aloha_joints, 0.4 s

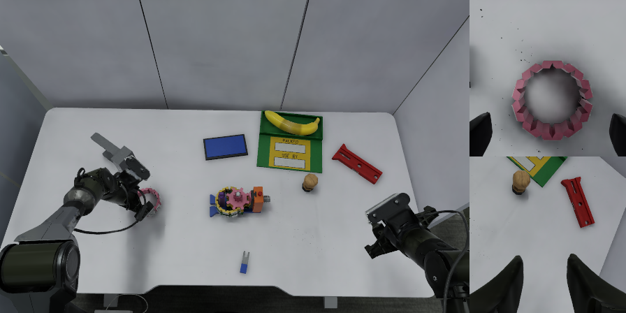R joints 3 52 -48 0 54 -36, 238 -292 266, 60 4 -80, 50 -80 34, 34. L joints 5 100 -53 -19 37 60, 333 286 67, 20 -16 -97, -66 -75 -1, 95. Camera 17 27 952, 46 0 -89, 3 -100 2
[0.088, 1.743, -0.917, -0.331, 0.639, 1.047, 0.96, 0.057, 0.900, -0.844, 0.004, 0.950, -0.627, 0.34]

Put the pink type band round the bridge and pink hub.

[0.078, 1.771, -0.913, -0.342, 0.614, 1.054, 0.96, 0.052, 0.898, -0.844, 0.002, 0.950, -0.631, 0.34]
